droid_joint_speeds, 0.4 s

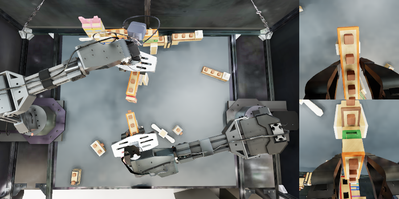R joints 14 31 -26 -23 86 -88, -38 46 155, 34 10 -94, -26 97 1, 31. L joints 20 16 -20 7 86 -57, 181 37 219, 13 -10 -99, -20 -98 8, 31. Camera 0 0 850, 11 -2 -99, 0 -100 2

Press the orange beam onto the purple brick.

[0.00, 0.01, -0.01, 0.00, 0.01, 0.00, 1.00, -0.02, -0.08, 0.23, 0.05, -0.02, -0.41, 1.00]
